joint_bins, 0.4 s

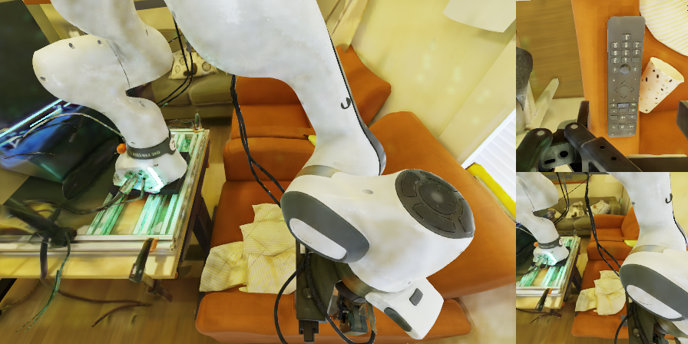R joints -44 31 6 -117 -6 149 -28, 462 -362 326, -2 0 -100, 9 100 0, 74. Camera 317 -475 826, -3 68 -73, 100 1 -3

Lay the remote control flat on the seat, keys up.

138 157 123 152 120 122 137 190
